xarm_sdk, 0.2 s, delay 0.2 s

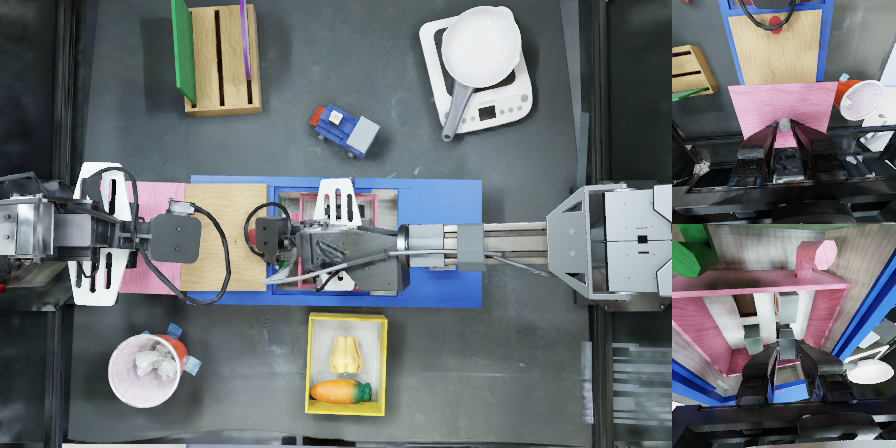R 28 -40 54, 17 -22 -96, 99 2 17, 21. L 6 245 197, 0 -4 -100, -100 3 -1, 15. Camera -17 -1 848, 6 -1 -100, 0 -100 1
right.set_servo_cartesian([28.1, -39.9, 54.1, 170.0, 12.7, 88.9])
right.set_gripper_position(294)
left.set_servo_cartesian([6.2, 244.8, 197.0, -179.7, -2.3, -92.0])
left.set_gripper_position(219)

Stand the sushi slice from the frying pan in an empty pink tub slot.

right.set_servo_cartesian([28.4, -38.5, 48.5, 169.9, 12.4, 89.3])
right.set_gripper_position(0)
left.set_servo_cartesian([8.0, 245.6, 187.6, -180.1, 0.2, -91.4])
left.set_gripper_position(0)
